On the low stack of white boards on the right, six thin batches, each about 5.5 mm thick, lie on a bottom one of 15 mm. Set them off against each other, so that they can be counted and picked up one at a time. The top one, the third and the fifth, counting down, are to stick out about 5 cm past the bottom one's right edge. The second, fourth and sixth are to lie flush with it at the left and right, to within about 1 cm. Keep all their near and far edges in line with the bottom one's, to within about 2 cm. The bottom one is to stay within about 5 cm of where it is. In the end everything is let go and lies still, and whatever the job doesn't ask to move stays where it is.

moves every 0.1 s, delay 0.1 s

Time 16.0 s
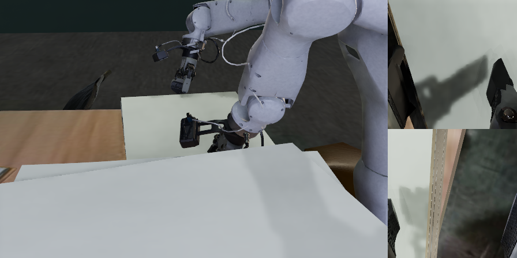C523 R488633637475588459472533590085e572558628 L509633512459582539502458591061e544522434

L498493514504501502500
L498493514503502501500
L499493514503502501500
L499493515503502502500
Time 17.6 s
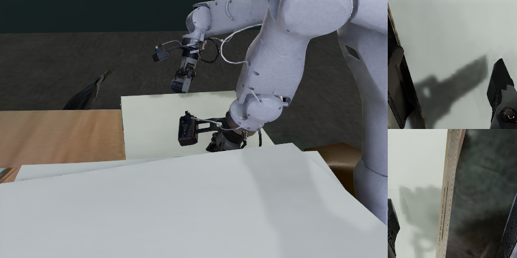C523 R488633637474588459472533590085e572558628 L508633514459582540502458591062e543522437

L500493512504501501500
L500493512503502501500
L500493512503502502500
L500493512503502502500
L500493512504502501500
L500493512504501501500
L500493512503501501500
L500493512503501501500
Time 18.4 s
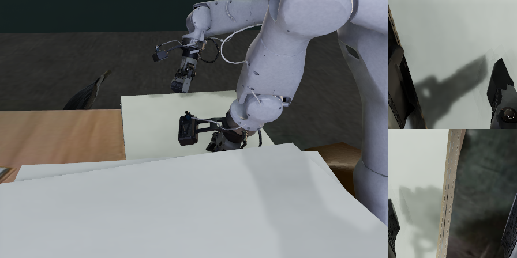C523 R488633637474588459472533590085e572558628 L508633514459582540503458590062e543522437

L500494513503502501500
L500494515504502501500
L499493516504502501500
L500493516504502501500
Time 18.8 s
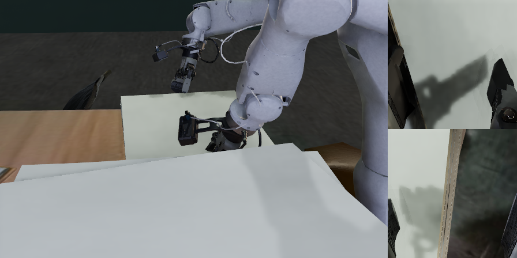C523 R488633637474588459472533590085e572558628 L508633515459582539502458591062e543522437

L500493516503502501500
L500493517503501501500
L500493517504501501500
L500493517504502501500
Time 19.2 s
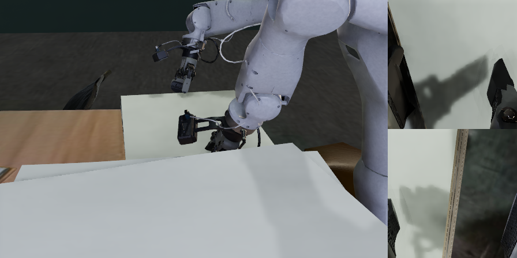C523 R488633637474588459472533590085e572558628 L508633516459582539502458591062e543522438

L500493516504502501500
L500493517504502501500
L500493517503502501500e500498509
L500493517503502501500e500498509
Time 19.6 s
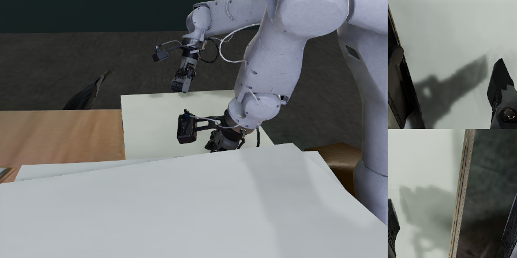C523 R488633637474588459472533590085e572558628 L507633517459582539502458591062e543522439

L500500500500500500500
L500500500
hold
L499499502
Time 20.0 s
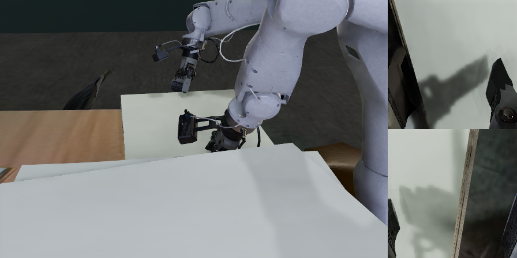C523 R488633637474588459472533590085e572558628 L508633517459583539501458591060e543522440

L499499502
L499499502
L500499502
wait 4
L501501499
L503502498500501501500
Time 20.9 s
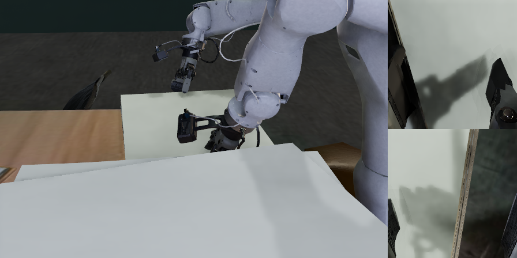C523 R488633637474588459472533590085e572558628 L507633518459582539502458591060e543522440

L502501500
L501500503
L500498505501500500500
L500497507503501500500
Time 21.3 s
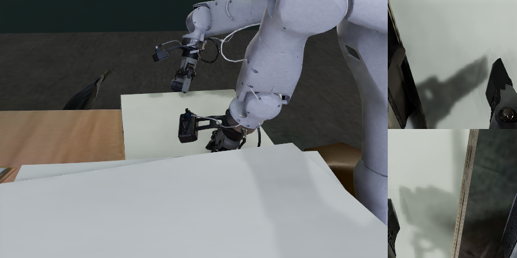C523 R488633637474588459472533590085e572558628 L508633518458582539503458591060e543522441

L500496508503501500500
L500495510503501500500
L500494510503501501500
L500494511504501501500
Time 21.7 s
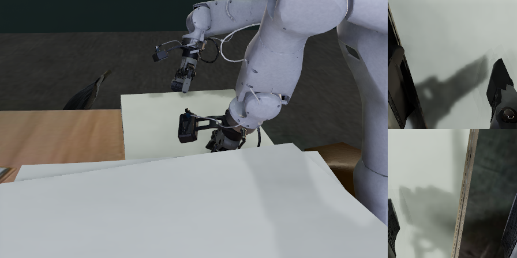C523 R488633637474588459472533590085e572558628 L508633518459582540503458591062e543522440

L500493512504501501500
L500493513504501500500
L499493513504501500500
L499492513504501500500
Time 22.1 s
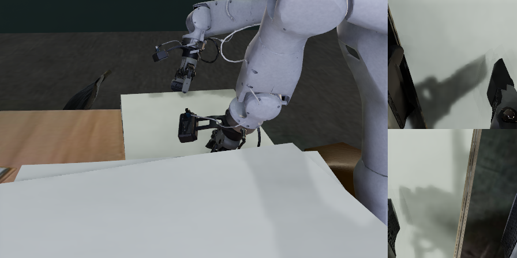C523 R488633637474588459472533590085e572558628 L508633519458581541504457590062e543522441

L499493513503501501500e501497506
L499493514503501501500e500497508
L499493514503501501500
L499494512
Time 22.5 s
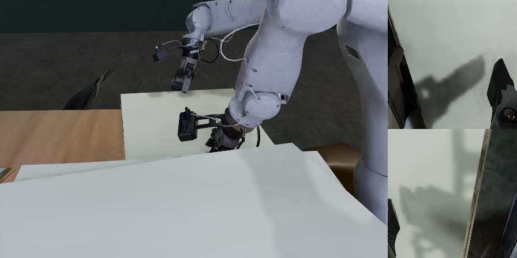C523 R488633637474588459472533590085e572558628 L508633520459581542504456590062e543522442

L499494511
L499494512
L499494513
L499494513
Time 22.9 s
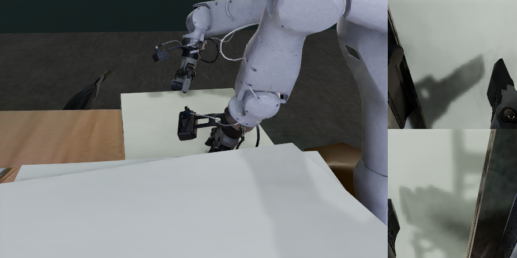C523 R488633637474588459472533590085e572558628 L507633521458581541504456590062e543522443

L499494513
L500494513
L500495513
L500495512
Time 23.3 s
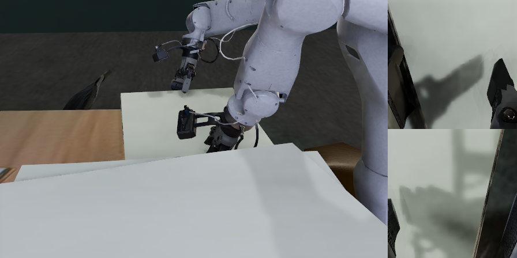C523 R488633637474588459472533590085e572558628 L507632522458581542504456590062e543522443

L501499500501500500500
L503503487499500499500
L503503488
L499502492
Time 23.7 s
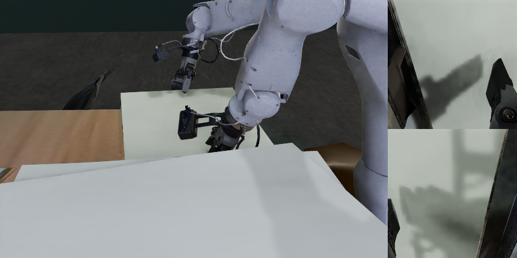C523 R488633637474588459472533590085e572558628 L508633521459581542504456590060e543522443

L499500497
L499501498
L499501498
L499501497
L499501498
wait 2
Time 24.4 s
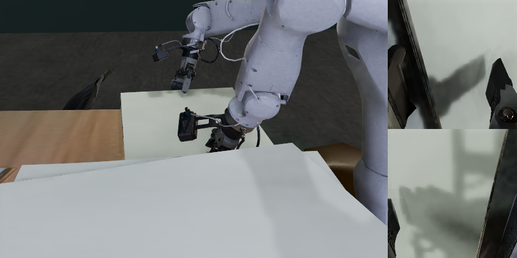C523 R488633637474588459472533590085e572558628 L508633520459581541504456590060e543521442

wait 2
R498500492 L505498486498498500500
R497500485 L510496473496497500500
R497501482 L511495467495498500500
R499501483 L511494467495498500500
R500501483 L506496481497498500500
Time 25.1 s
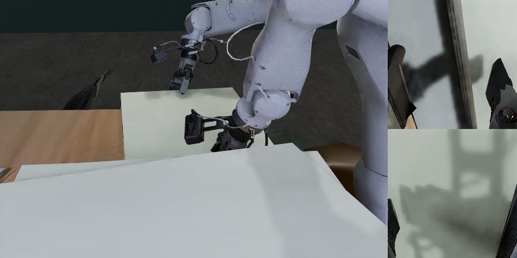C523 R487633633474588460473533591086e574558629 L511632510458584535501461592060e544518438

R500501481 L502498495
R500501481
R501501481
R501500481
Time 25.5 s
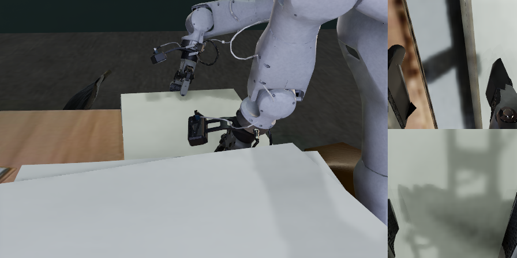C523 R487633630474588461474532591087e576557630 L512631506458584533499463593060e545516436

R501500481
R501501481
R501501481
R501501481
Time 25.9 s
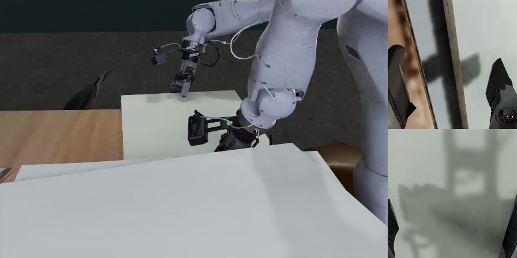C523 R488633626474588461474532591087e578556631 L512631506458584533500463593060e545516436

R501501480
R501501480
R501501480
R502501480
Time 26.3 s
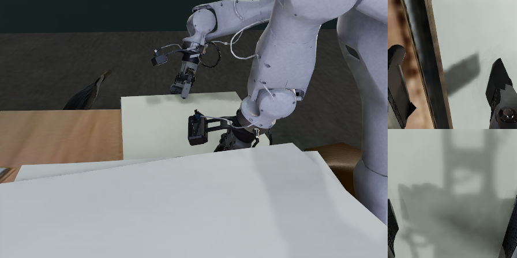C523 R488632623474588461474532591087e579556632 L512631507458584533500463593060e545516436

R502501480
R502501483499497499500
R501501487
R500500500500500500500
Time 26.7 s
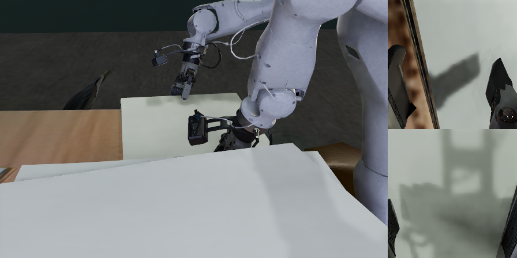C523 R489632620474588461474532591086e580556632 L512631507458584533500463593060e545516436

R500500500
hold
hold
hold
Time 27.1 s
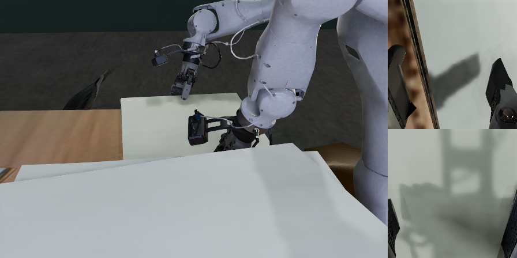C523 R489632620473588461474532591086e580556632 L512631507458584533500463593060e545516436

hold
R500499508 L499500505
R500498518500499499500 L498501510500501499500
R498496531500499499500 L499500512
R495494537 L500499510
R495495534499501500500 L501499509
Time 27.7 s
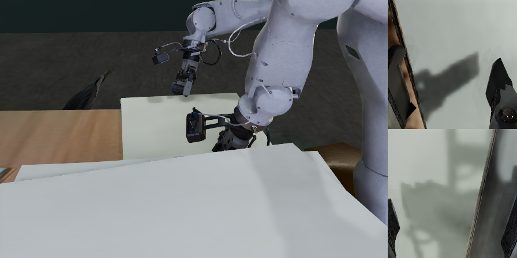C523 R489632628476589460471533590085e577556631 L512631510458585533500463593060e545516438

R495495527499500500500 L502499510
R496497514 L502498513
R496498504 L501498515
R498499500 L501498517
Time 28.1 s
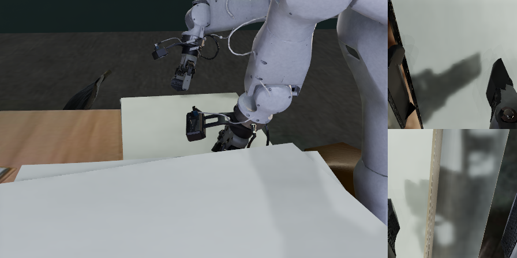C523 R489630637476588460471533590085e572557628 L512631510458585531499465594061e545516439

R499498501 L501497516
R499498500 L501497516
L500497516
L500497516
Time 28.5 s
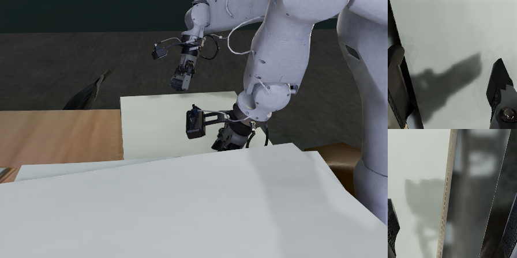C523 R488630637476588460471533590085e572557628 L512631514458585532499465594061e544517442

L500497516
L500497515
L500497516
L500497516
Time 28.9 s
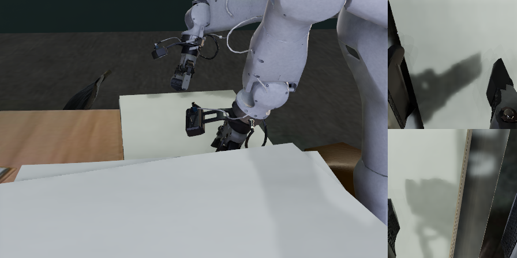C523 R488630637476588460471533590085e572557628 L511631517458585532499465594061e544518444

L500497516
L499497515
L499497515
L500497516
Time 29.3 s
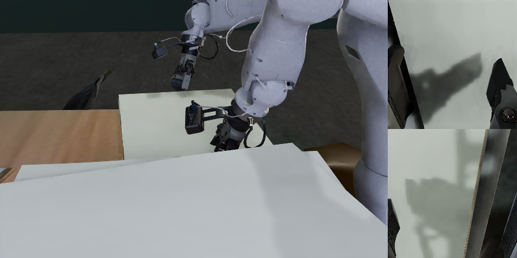C523 R488630637476588460471533590085e572557628 L511631520458585532499465594061e544519446

L500497516
L500497513
L501497509
L501499500
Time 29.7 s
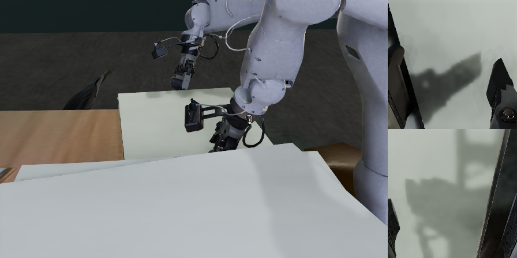C523 R488630637476588460471533590085e572557628 L511631523458585532499465594061e544519448

L500501492
L500501493
L500502495
hold
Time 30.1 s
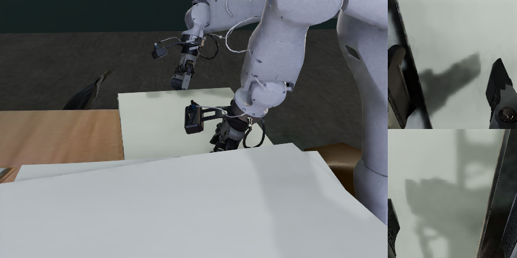C523 R488630637476588460471533590085e572557628 L511631521458584534500463593060e544519446

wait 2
R493500491499501501500 L499499491
R487500482 L498498483
R491501479 L497496473
R497501480 L497495468501500501500
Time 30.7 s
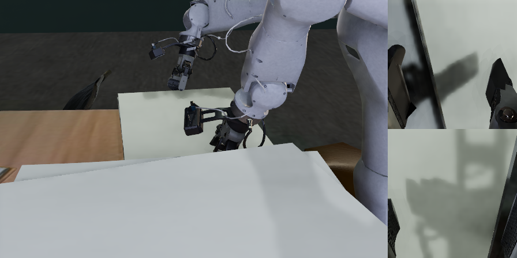C523 R485630633474588459473534590086e572557628 L511630517459584534500463593060e544518443

R502501481 L497495471
R503501477 L498497475
R504501476 L499498487
R505501476 L499499495
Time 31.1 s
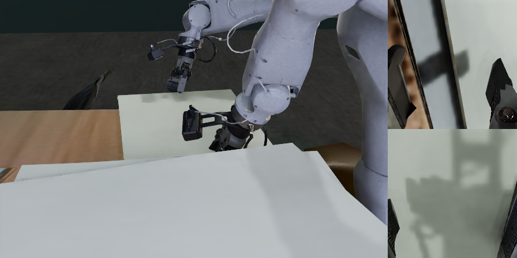C523 R485629626474588460473533590086e575557630 L510628507458584535501462592060e546514435

R505502476
R505503476
R505503485
R504503494
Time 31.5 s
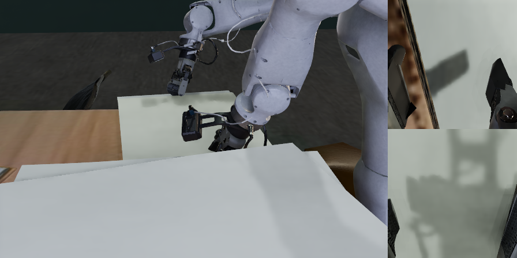C523 R486629619474588459472533590086e578556631 L509628506458584535501462593060e546514434

R502503504
R502503511
R501503510
R501503505
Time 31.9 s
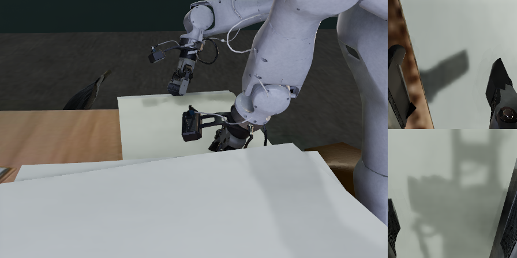C523 R486629620474587459471534590085e578556631 L509628506458584535501462593060e546514434

R501503501
R502503501
R502503500
R502503500
R502503500
R502503500
R502503500
R502503500
R502503500
R502503500
R502503500
R499500503 L501500494
R497497506 L501500488
R495498515 L501502484499500499500
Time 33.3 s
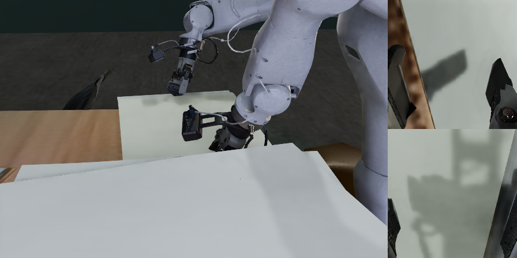C523 R486629621475588459472534590085e577556631 L510628505458584535501462592060e547513433

R494499520 L501502484
R495502513 L500501490
R496504503 L500501495
R498503493
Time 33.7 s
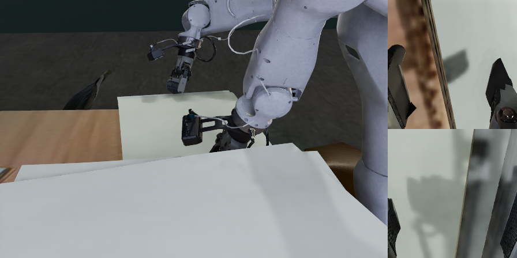C523 R485629627475588459472534590084e574557629 L510628501458584535501462593060e548512431

R501501489
R503500487
R503501488
R503501487
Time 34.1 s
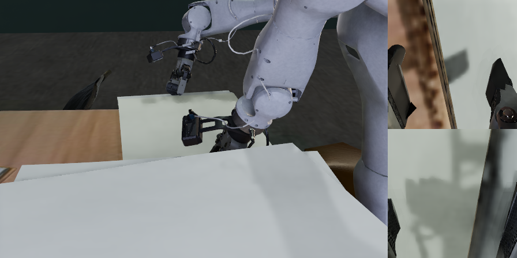C523 R485630624474588460473533590085e575557630 L510628500458584534500462593060e548512431

R503501485
R503500485
R502500485
R501500489
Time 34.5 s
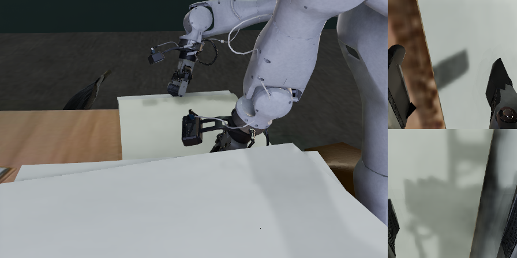C523 R486630620474588460473533590086e577556631 L510628500458584534500462593060e548512431

R500500492
R499500499
R498499505
R498499504
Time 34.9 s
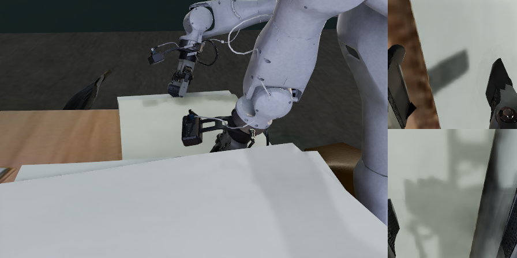C523 R486630620475588459472534590086e577556631 L510628500458584534500462593060e548512431

R498499502
hold
hold
R500498509 L500500506
R501496518 L499499511
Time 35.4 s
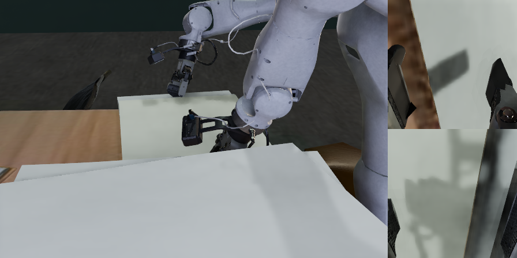C523 R486630621475588459472534590085e577556630 L510628500458584534500462593060e548512431

R502495530 L499499516
R502493534 L499499517
R502494531 L499499520
R500494525 L498499524
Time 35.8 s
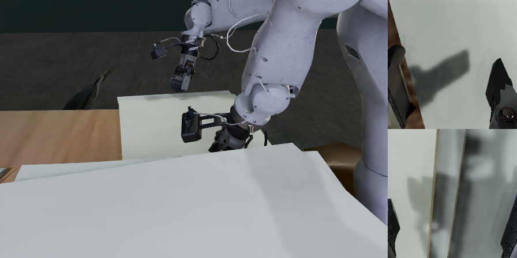C523 R488629633476588459471534590085e574557629 L509628505459585533500463593060e546513434

R499496513 L498499525
R497497503 L498499524
R498498498 L498498524
R499499499 L498498524
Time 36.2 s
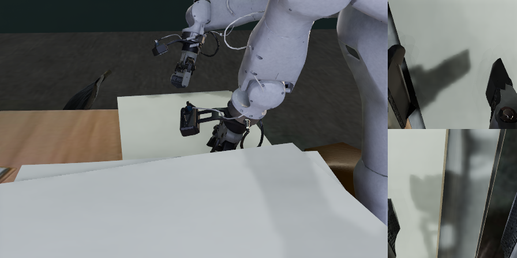C523 R488628638475588459472534590085e572557628 L509628513459585534500463593060e545516440

L498499524
L499499524
L500499516
L501499508
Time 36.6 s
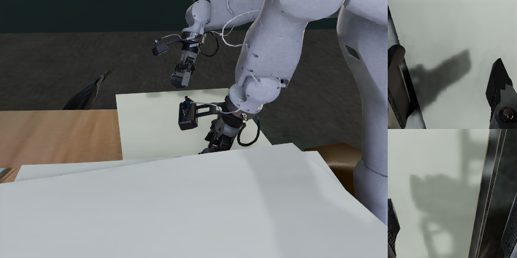C523 R488628638475588459472534590085e572557628 L508628521458584534500463593060e544517445

L501500499
L501500495
L500500496
L499500498
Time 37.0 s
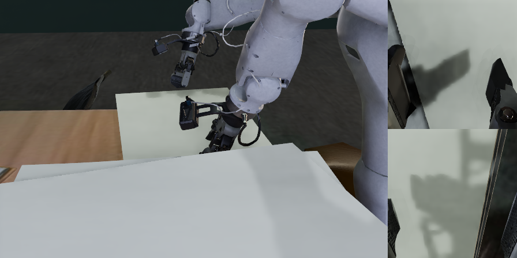C523 R488628638475588459472534590085e572557628 L508628521459584535501462593060e544518445

hold
hold
R500488501500500501535 L500486492499500500540
R499477502500500501535 L501473484499500500540
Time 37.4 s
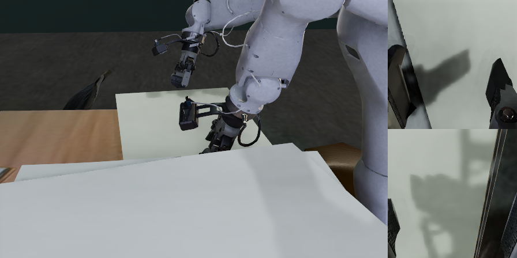C523 R488627637475588459472534590091e573556628 L508628520459585534501463593066e545516444

R499465504500501501523 L500459476500499501540
R498458503500500500506 L501452471501499500530
R498461503 L500455474501500500517
R496467503 L499462479500500501507
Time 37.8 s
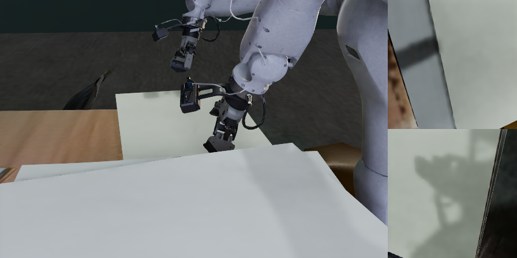C523 R489616638476588459472534590119e574553630 L509615511459585534500463593113e550506434

R498482502 L500480489
R498493501 L499493497
hold
hold
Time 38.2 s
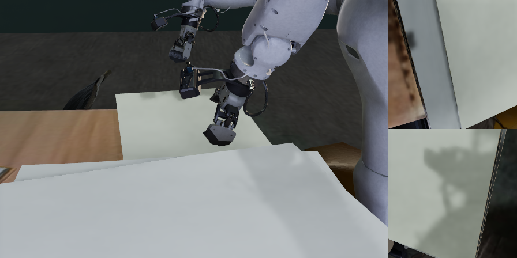C523 R488608639474587459471534590120e574551630 L509605506459585534500463593120e555499428

hold
hold
hold
hold
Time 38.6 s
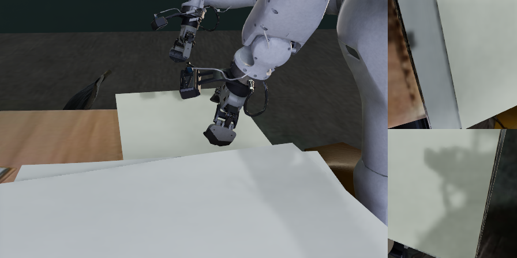C523 R488607639474588459472534590120e574551630 L509605506459585534500463593120e555499428

hold
hold
hold
hold
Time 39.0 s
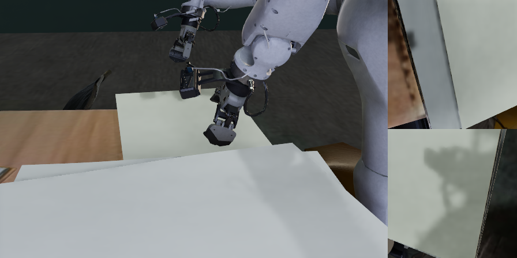C523 R488607639475588459472534590120e574551630 L509605506459585534500463593120e555499428

hold
hold
hold
hold
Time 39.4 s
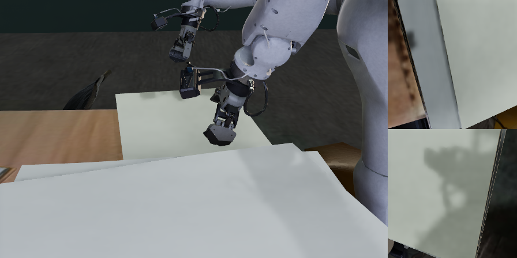C523 R488607639475588459472534590120e574551630 L509605506459585534500463593120e555499428

done
